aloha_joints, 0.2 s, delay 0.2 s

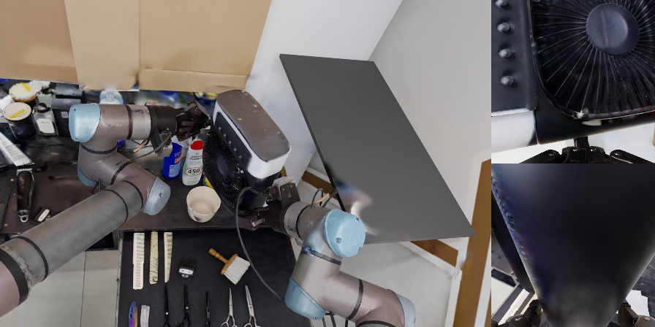R joints 82 -107 117 -131 -59 140, 497 -101 378, 51 45 -73, 67 -74 0, 81. L joints 69 -78 101 -188 -124 -74, 641 48 483, 56 -80 -21, -2 23 -97, 1. Camera 1 5 1121, 64 -7 -76, 16 -96 22
[1.213, -1.356, 1.759, -3.285, -2.164, -1.299, 0.01, 1.435, -1.869, 2.041, -2.292, -1.022, 2.443, 0.92]

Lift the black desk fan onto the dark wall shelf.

[1.098, -1.297, 1.525, -3.105, -2.198, -1.288, 0.00, 1.255, -2.004, 1.963, -2.061, -1.006, 2.408, 0.46]
